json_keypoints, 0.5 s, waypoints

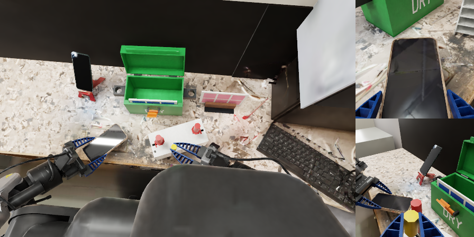R 214 29 242, 39 89 -22, 90 -42 -10, 16. L 217 322 53, 62 -64 -46, -72 -70 0, 75. Camera 125 17 914, 26 2 -97, 8 -100 0
{"right": {"points": [166.2, -77.8, 268.7, 197.5, 36.7, 243.8, 229.6, 21.6, 240.1]}, "left": {"points": [143.3, 398.1, 109.0, 183.0, 288.7, 53.3, 251.3, 354.8, 53.3]}}

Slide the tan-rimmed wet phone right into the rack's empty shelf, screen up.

{"right": {"points": [166.1, -77.7, 269.0, 204.5, 33.5, 243.1, 222.5, 25.0, 241.1]}, "left": {"points": [147.1, 358.1, 118.5, 170.2, 248.1, 63.7, 231.3, 283.4, 63.9]}}
